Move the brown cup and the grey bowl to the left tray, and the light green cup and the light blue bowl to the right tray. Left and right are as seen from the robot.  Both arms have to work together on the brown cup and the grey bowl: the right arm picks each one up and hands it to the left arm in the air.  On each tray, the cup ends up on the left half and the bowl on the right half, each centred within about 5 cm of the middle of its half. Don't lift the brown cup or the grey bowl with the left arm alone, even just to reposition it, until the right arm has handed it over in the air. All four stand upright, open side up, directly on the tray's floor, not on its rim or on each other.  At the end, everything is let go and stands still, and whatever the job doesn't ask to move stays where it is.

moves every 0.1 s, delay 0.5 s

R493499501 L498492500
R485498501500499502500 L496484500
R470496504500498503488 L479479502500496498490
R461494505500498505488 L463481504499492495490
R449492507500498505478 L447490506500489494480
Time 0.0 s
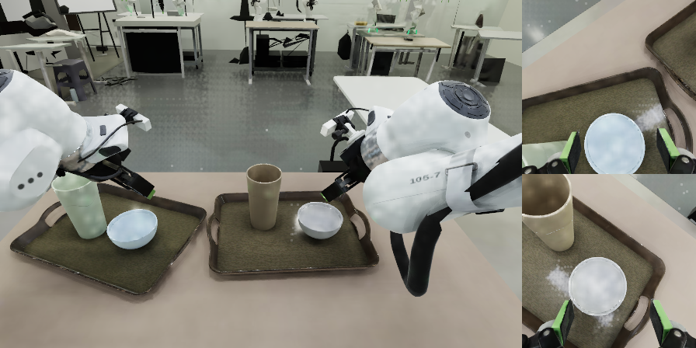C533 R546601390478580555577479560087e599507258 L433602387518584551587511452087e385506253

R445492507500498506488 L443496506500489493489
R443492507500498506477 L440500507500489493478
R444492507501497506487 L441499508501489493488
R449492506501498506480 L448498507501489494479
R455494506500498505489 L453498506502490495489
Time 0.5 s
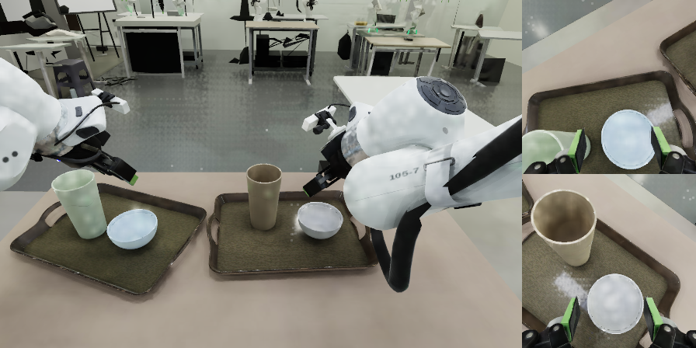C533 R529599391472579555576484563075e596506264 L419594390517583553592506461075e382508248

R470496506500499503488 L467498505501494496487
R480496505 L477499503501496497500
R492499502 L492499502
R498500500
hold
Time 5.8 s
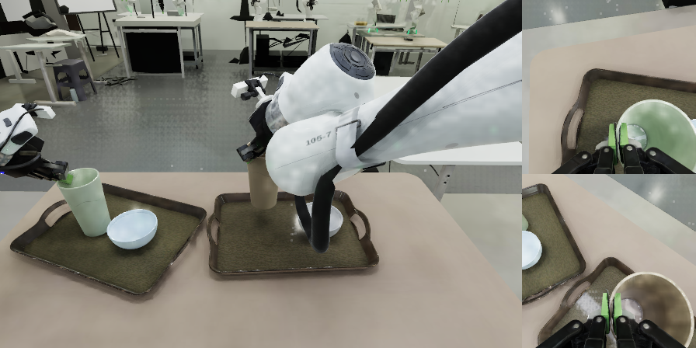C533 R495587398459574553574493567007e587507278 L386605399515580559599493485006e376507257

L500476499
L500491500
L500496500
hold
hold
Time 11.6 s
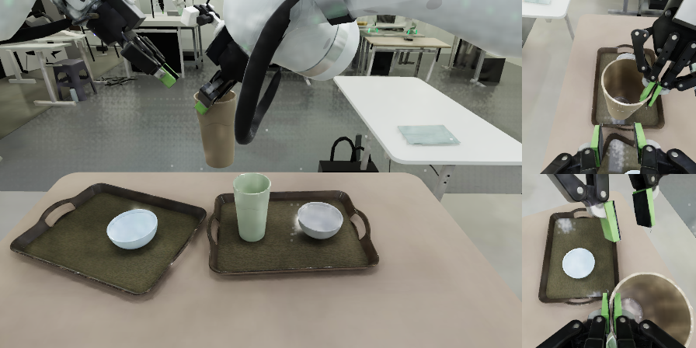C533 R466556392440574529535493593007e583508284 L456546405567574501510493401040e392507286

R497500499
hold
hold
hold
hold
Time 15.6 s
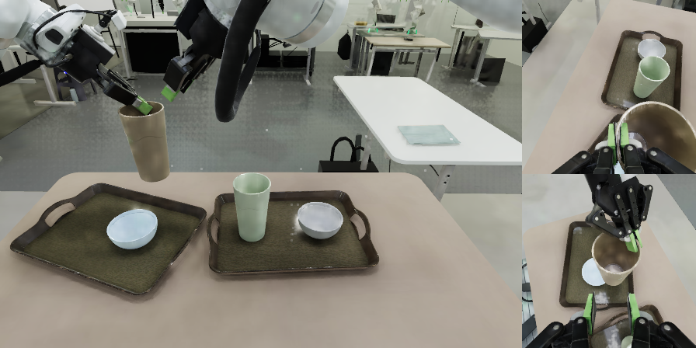C533 R468551387441576526537497593040e585507281 L434564405563574523542492410008e383506271

R552537506495508500500 L445518499500477501492
R553535507495508501500 L446520499500477501492
R553537507495509501500 L446523499500478501492
R552537507496509501500 L462533499500484501492
R551536507496508501500 L476541499500490500492
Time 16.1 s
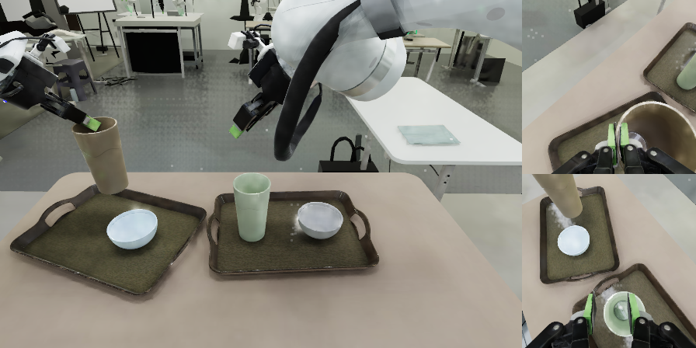C533 R496571391445579528552505585040e592506273 L403574405547574548577492436008e378506257

R552536507495508501500 L491536502501495500492
R552536507495508502500 L497525503
R550537508495508502500 L501509502
R550538508495508502500 L499503501
R536541508496507501500 L499499502
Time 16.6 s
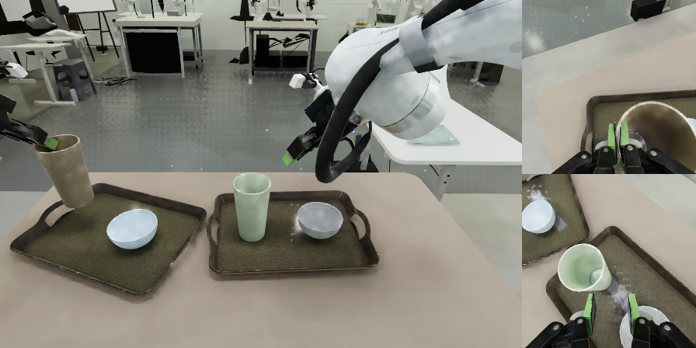C533 R524590396449580530565513575040e596506271 L380589403529575560593492465008e378507254

R521545508497505501500
R502537506
R494526505
R493507502
R498503500
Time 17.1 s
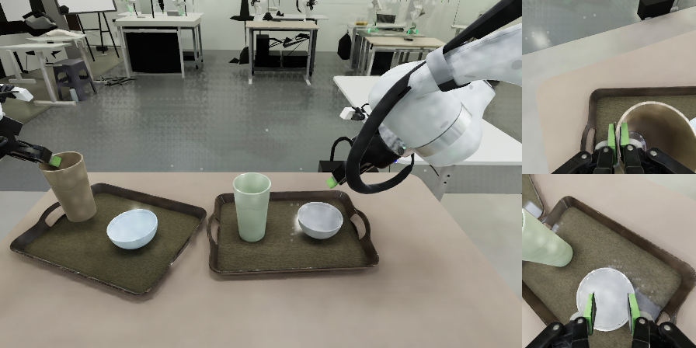C533 R551609400451582530575522563040e597506277 L379595404527574561594493467008e377506258

hold
hold
hold
R498506500 L500507500
R497512501 L500514500
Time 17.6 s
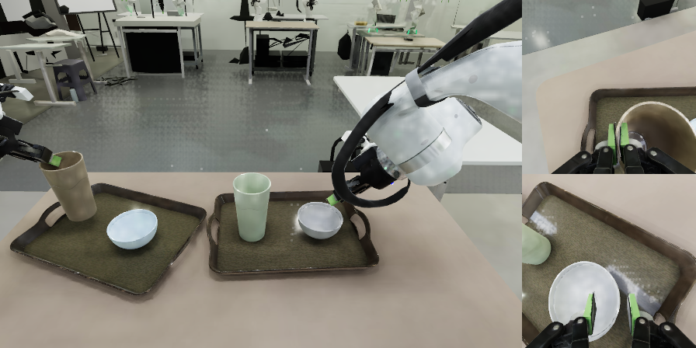C533 R551620402451582530576523561040e594507285 L379595404528574561594493467007e377506259

R495519502 L500522500
R494521503 L501523500
R495518503 L500516500
R496514503 L499509500
R498506502 L499502500
R498502501
R499500501501500500460 L500500500500500500532
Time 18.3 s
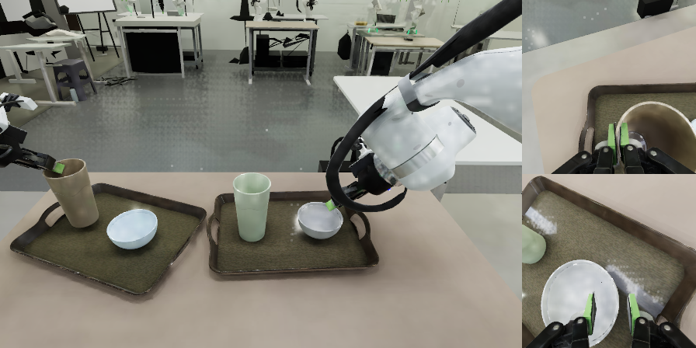C533 R549627402451582530576523561040e592508288 L379603404528574561594493466007e376506262

R499501501501500500460 L500499500500500500532
R499501500500500500462 L500499500500500500532
R499501500499500500472 L500499500500500500522
R499501500499500500482 L500499500499500500513
R500501500500500500492
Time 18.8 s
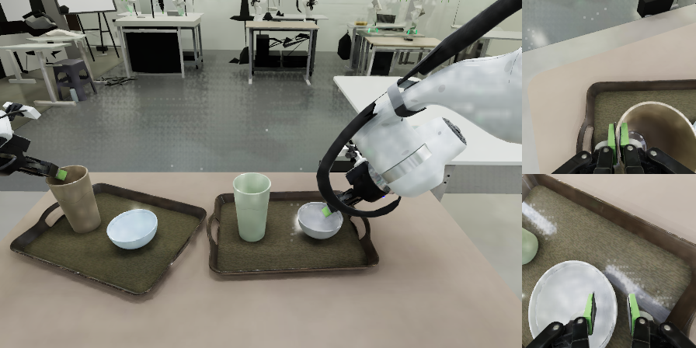C533 R548630403451582530576523561039e590509292 L379605404528574561594493466008e375506264

R500492500500500500493 L499492497
R500483500500500500493 L497485495
R500466498500500500493 L500471487500502500500
R500458495 L503463481500503501500
R496453481499497500493 L525469471499509504500
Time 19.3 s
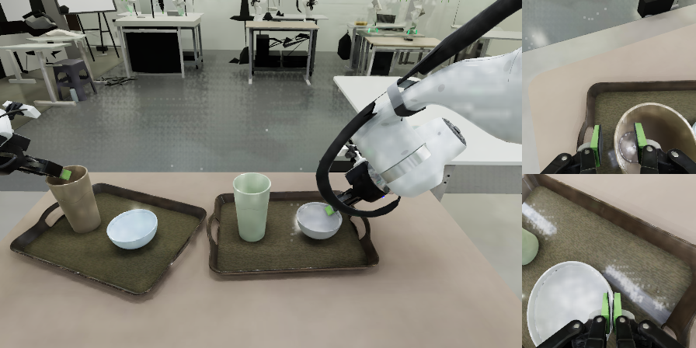C533 R548630403451582530576523561007e591509291 L379604404528574561594492466040e376507262

R492452470499495500493 L544480466499514507500
R485452461499494500493 L554489464499516507500
R480453459500494499493 L551488464500516507500
R466461465499494499493 L551487463501516507500
R456466471499493499493 L551487464502515507500
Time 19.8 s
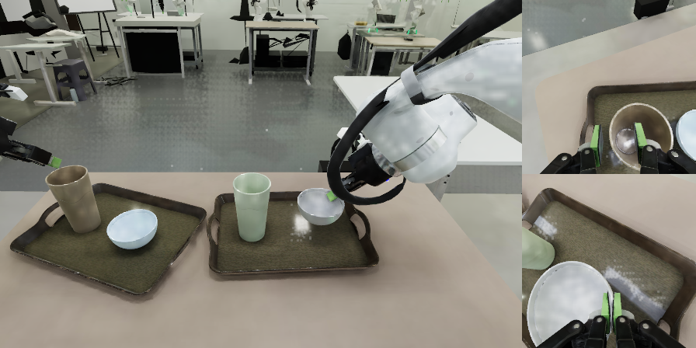C533 R547614401450581530574523563007e595507280 L383590397530575559591495459040e376508250

R447474479499493500493 L553488464502516507500
R444477484500494500493 L552487465502516507500
R441483488500494500493 L552486466502515507500
R438487492499494499493 L552487465503515507500
R438491498500494500493 L549489468503514506500
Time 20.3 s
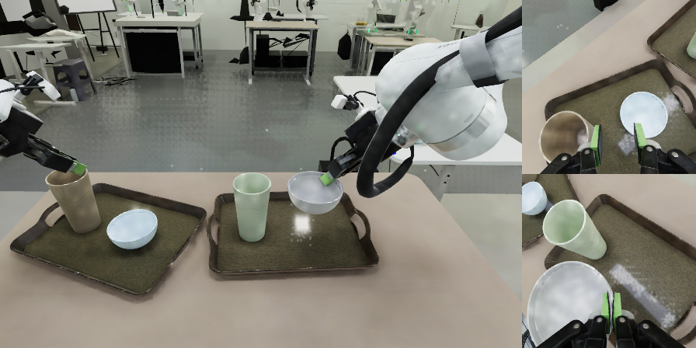C533 R532591382447582523566523572007e602506261 L412583379537578550574507433040e377514232

R437493501500493500493 L545489470503513505500
R436497503500493500493 L531492479502509504500
R435499505500494500493 L521494486501506502500
R435502508500494500493 L507498495
R436504509500494500493 L502499498
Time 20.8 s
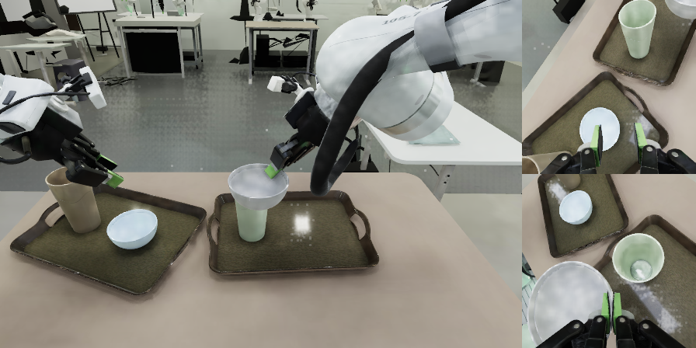C533 R503582376445582517557523579007e597506265 L437577363541581543552518416040e373520223

R441505511499494499493
R445505511500495499493
R461502507500496500493
R474500505
R491499502
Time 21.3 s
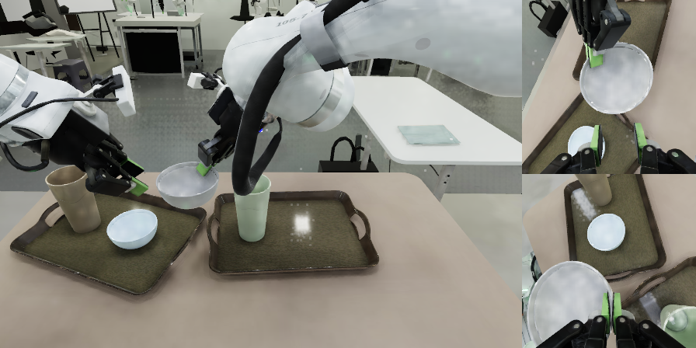C533 R466583377443581509545523586007e582509284 L450574355542582540539523411040e370522222

R497499500
hold
hold
hold
L501507502
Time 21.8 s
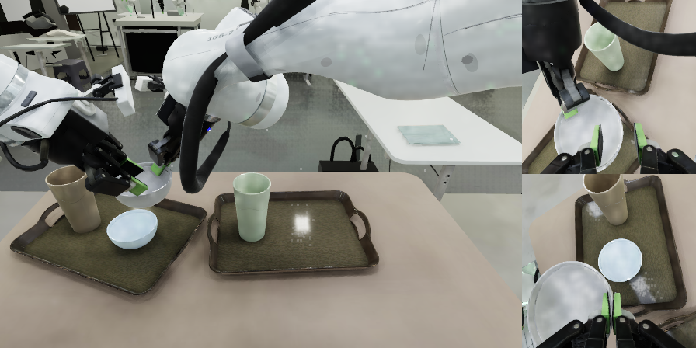C533 R447585381442581505540523589007e571514297 L450574355542582539539523411040e370522222

L501514504
L502522506
L504523507
L503520506
L502516506
L502509503501500500460
L502504502501500500460
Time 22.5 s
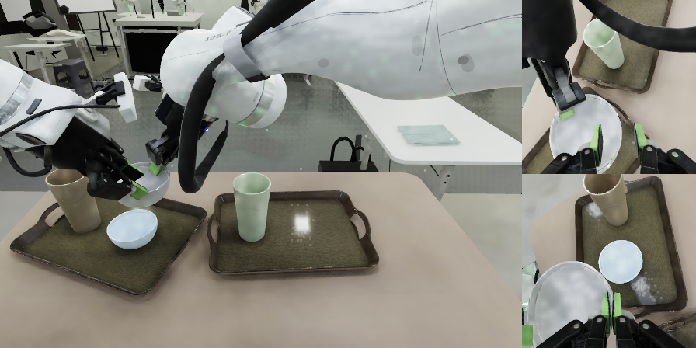C533 R447585380442582505540523589007e571515297 L450579356542582539540523411040e370521223

L502500500501500500463
L501500500500500500473
L501501500500500500483
L501500501500500500492
L500500501500500500493
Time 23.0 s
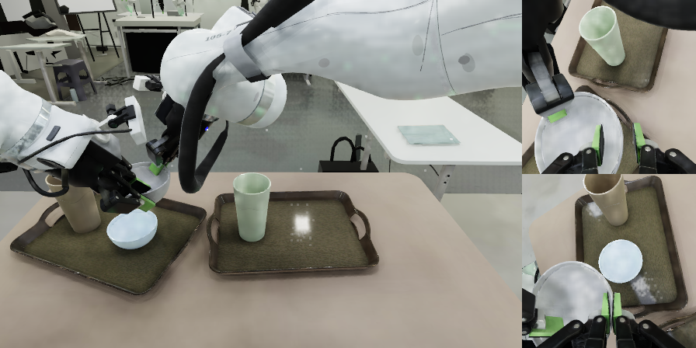C533 R448585380442582505540523589007e571515297 L450586358542582540540523411027e370518227

L500500501500500500493
R500499499500499500533 L500500501500500500493
R500499499500499500533
R500498500500500500532
R499498502500501500523
R502492502500500500514
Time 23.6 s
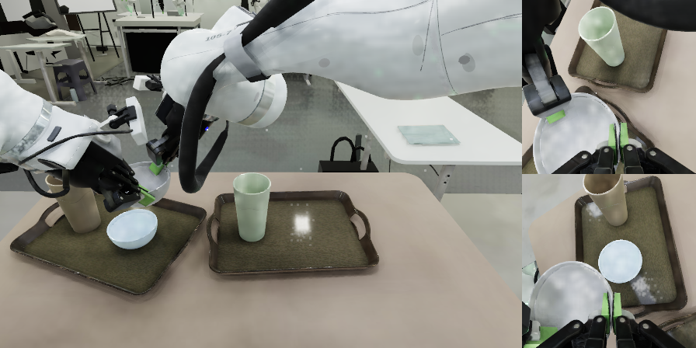C533 R448585380442582505540523589007e571515297 L450586358542582540539523411007e370518227

R505485502
R511475508 L492499502500497500493
R515472513500499499500 L484498505500493500493
R509497530499498497500 L464496510500486500493
R501523543498497496500 L453495513500482500493
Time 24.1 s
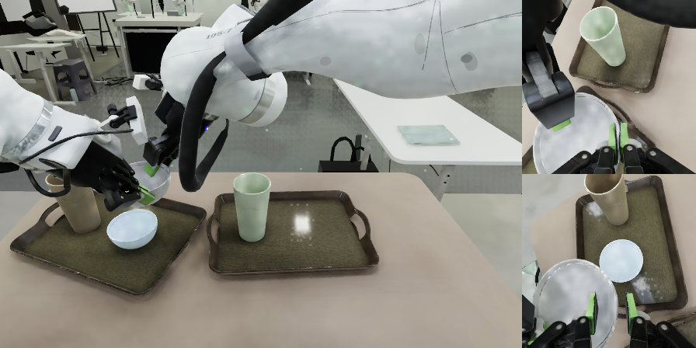C533 R448584380443582505540523589040e571514297 L450586358541582540540523411006e371518227

R491544551498496496500 L446494515501480501493
R489542546498496496500 L450495514500480501493
R481538527498496495500 L463497510500485501493
R473543514499496495500 L475498507500491501493
R465546497499497496500 L491498502500496500493
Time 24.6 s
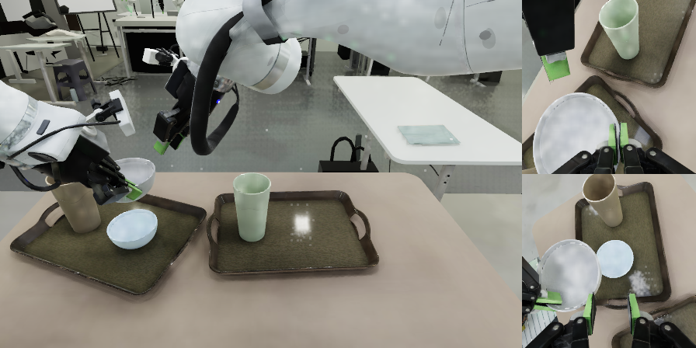C533 R453579390445584502539523589040e570518301 L437584362535581547555522420006e375520223

R465542488499498496500 L496499501e508500498
R472536489500498497500 L500500499e506500498
R476536493
R485529499
R491520500
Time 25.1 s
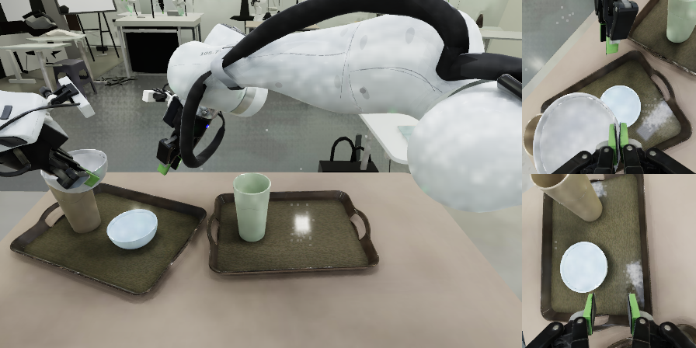C533 R442604402452588495534524591040e557535318 L421582367523581553572523435006e383523216

R496505501
R499502502
R499501502
R499501502
R499501502
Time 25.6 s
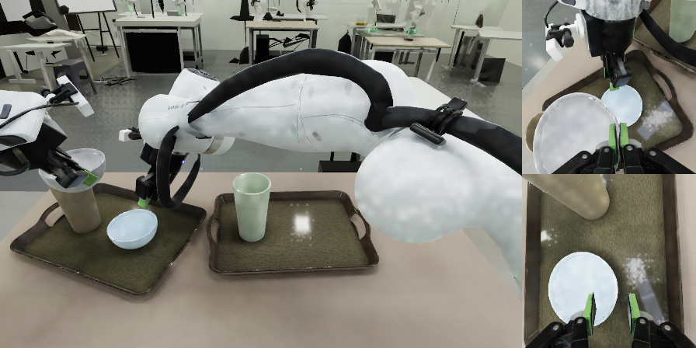C533 R431620397455589494533523592040e549545321 L421582367523581553572523435006e384523216

R499501502
hold
hold
hold
hold
hold
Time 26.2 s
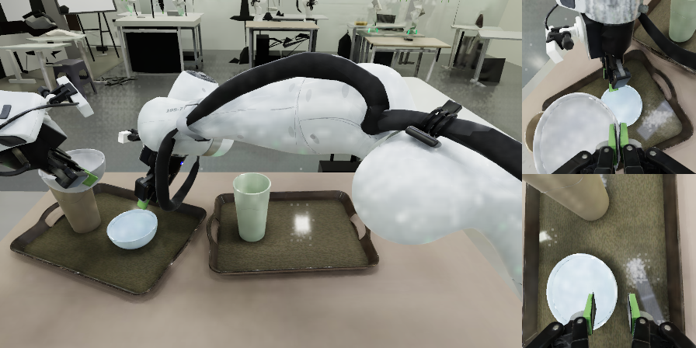C533 R431621397455589494533523592040e548546321 L421582367523581553572523435006e384523216

R498506499
R496512498
R493519498
R492520499
R493516499
R494513499
R497506499500500500460
R499502500500500500460
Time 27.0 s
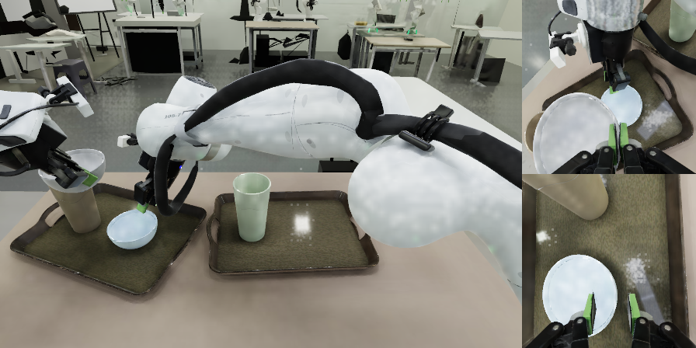C533 R430625397455589494533523592040e547548322 L421582367523581553572523435006e384523216

R500499501500500500462
R501499500500500500472
R501500500499500500482
R501500500500500500492
R500492500500500500493
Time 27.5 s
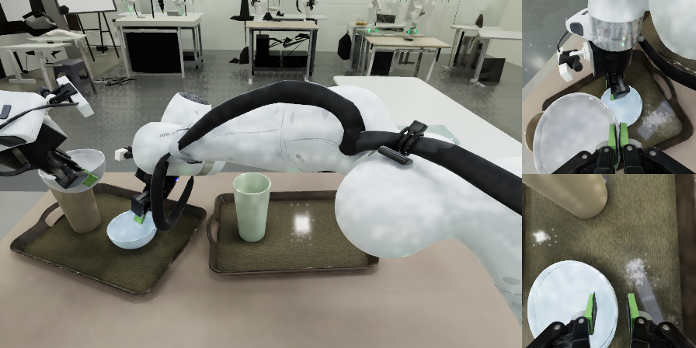C533 R427631396455589494533523592028e545551322 L421582367523581553572523435006e384523216

R499483499500500500493
R500467499500500500493
R501458499
R501465500
R501478500
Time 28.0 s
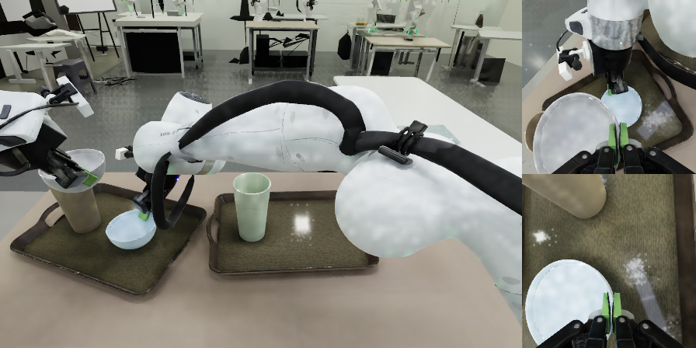C533 R427631397455589495533523592006e545550322 L421582367523581553572523435006e384523216

R500494501
hold
hold
hold
hold
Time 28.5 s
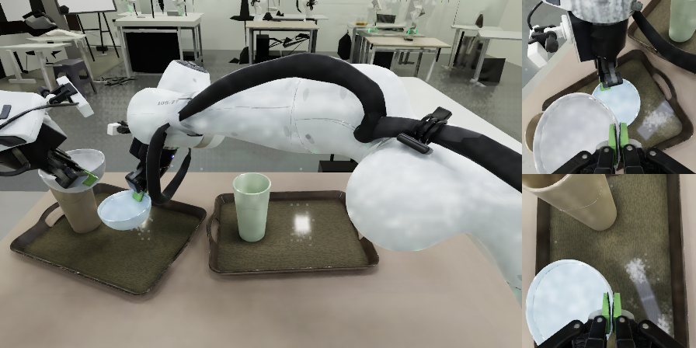C533 R427614396455589494533523592006e547547321 L421582367523581553572523435006e384523216

hold
R506500507
R512500514500502500493
R524499528499505500494
R532499536499506500494
R541498541500507500494
R544499541500507501494
R548499537500508501494
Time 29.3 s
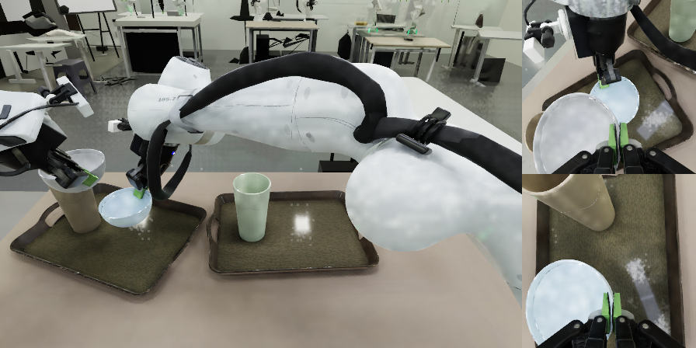C533 R430614399455589495535522591006e548547322 L421582367523581553572523435006e384523216

R551499534500508501494
R555499528500508500494
R556499523500508500494
R559499517500508501493
R560499512500508501494
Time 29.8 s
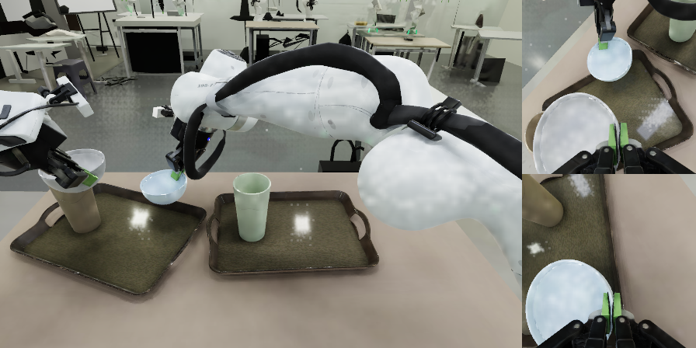C533 R451614421455589502547523585006e556544326 L421582367523581553572523435006e384523216

R562500504500508501494
R562499499500508500494 Le506500500
R562500492500508500494 Le506500500
R562499489500508501494
R560500482501508501494 L505507502499499501493
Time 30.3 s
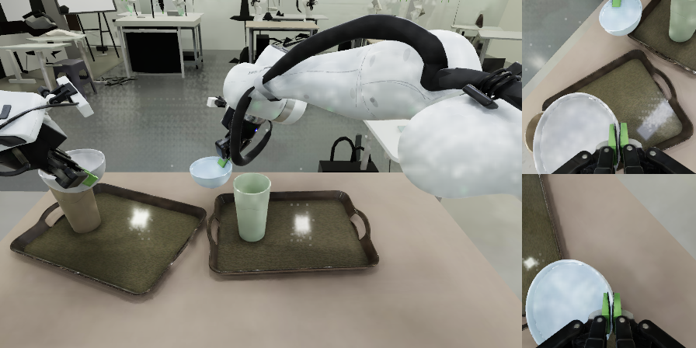C533 R482613434456589509560523576006e568535325 L421582367523581553572523435006e384523216

R560500477501508500494 L511514505499498500493
R555500467501508500494 L522530511500496500493
R552499462500508501494 L530540515501495500493
R548500455500508501494 L537549517501493500493
R545500452501508500494 L537549519501493500493
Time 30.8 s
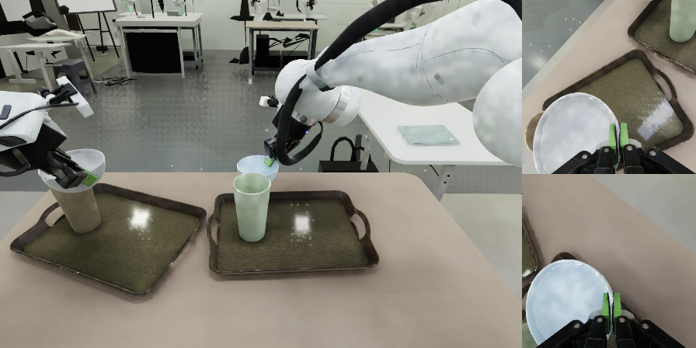C533 R515613432457589515572523566006e581521314 L421583367522582553572523435006e386521218

R539507455501507500494 L531550517500494500493
R536515459501506500494 L525548515500495500493
R522527477501504500494 L514542510501497500493
R510534489 L506538505
R499534499 L500533502
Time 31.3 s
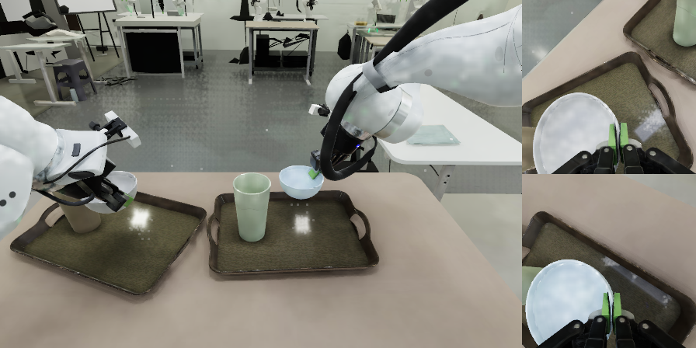C533 R542612413460589521581523554006e590510295 L436604373517582555578523442006e393512235

R500530501 L500531502
R501518500 L501521502
R500511499 L500513502
R500504499 L500503501
R500502499
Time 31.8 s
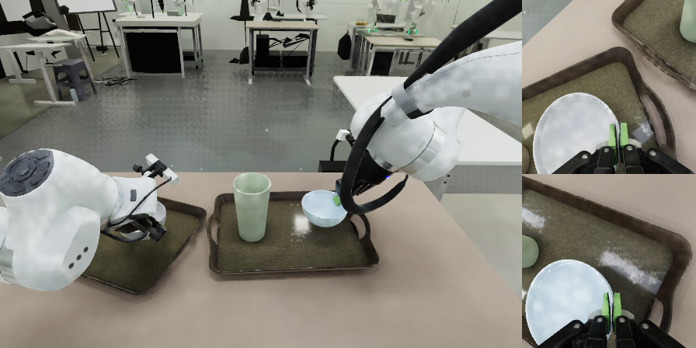C533 R552625402462589524584522549006e592507286 L443626377515582556581523445006e403506261

R501500499500500500534 L499501500499499500534
R500500499500500500534 L499500500499499500534
R500499499500500500532 L500500500499499500532
R501499499500500500523 L500499501500500500522
R503493498500500500514 L500491497500500500513
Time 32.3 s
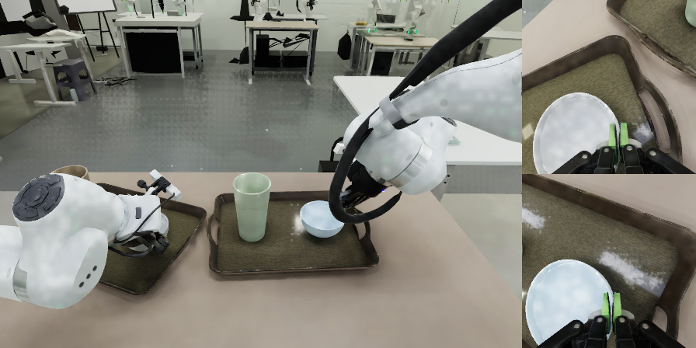C533 R552631402462589525584523549006e591509291 L443631377515581556581523446006e405506271

R505488496500500500505 L499482493
R509477494 L500467485500500500506
R512472492 L499460481499500500506
R514464492499500500516 L497453480499500500533
R514461491499500500516 L496451480499499500528
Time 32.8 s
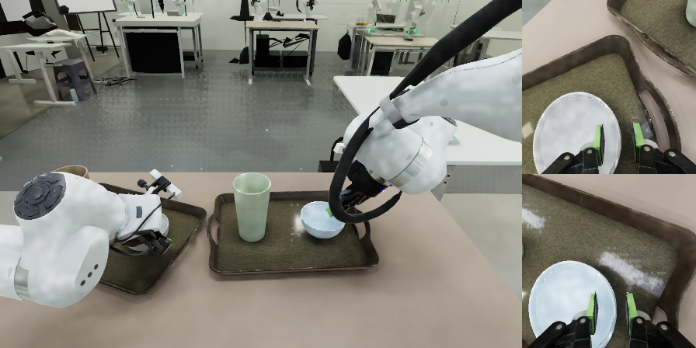C533 R552630403461589525584522550040e591508289 L443631377514582556581523446040e404507265

R512461491499500500536 L496463484500499500539
R510464492499500499527 L497476489499500500529
R507475495499500499531 L498493496499500499520
R505483497499500499526 L499498500499500499510e502502497
R503495498500500500517 Le504502498
